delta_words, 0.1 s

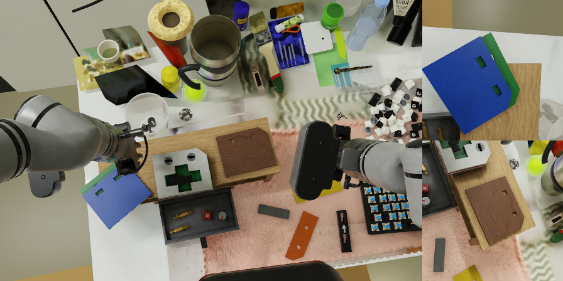R 191 758 195, -10 94 33, 17 -31 94, 33. L -136 808 206, 12 98 17, -21 -14 97, 14. Camera 989, 0 96 27, 100 0 0

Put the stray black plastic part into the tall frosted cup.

R right 0 close 1 L right 53 up 7 near 16 tipnear 4 cw 1 tipright 3 open 1
